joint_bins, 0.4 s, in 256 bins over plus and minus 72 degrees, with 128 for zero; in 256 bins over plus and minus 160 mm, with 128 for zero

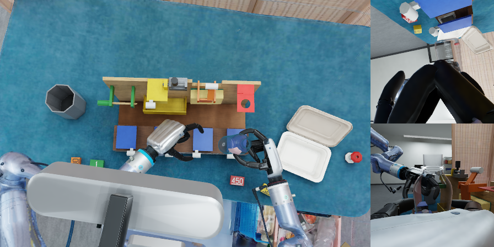R joints 12 -79 16 -99 -94 59 56, 345 -173 217, 15 96 21, 99 -16 1, 54, tips -19 87 125, -34 128 146, -35 76 91, -47 74 74, -60 69 60. L joints -48 -98 -19 -117 41 65 32, 331 -50 188, -14 -89 -43, 96 -22 16, 74, tips 13 81 135, 30 139 150, 31 83 91, 43 85 73, 56 79 58. Camera 228 -37 1107, 17 3 -98, 16 -99 0

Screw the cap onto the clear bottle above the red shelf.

139 149 138 104 195 116 88 95 128 128 128 128 128 128 128 128 128 128 128 128 128 128 128 108 139 132 118 102 143 161 166 128 128 128 128 128 128 128 128 128 128 128 128 128 128 128
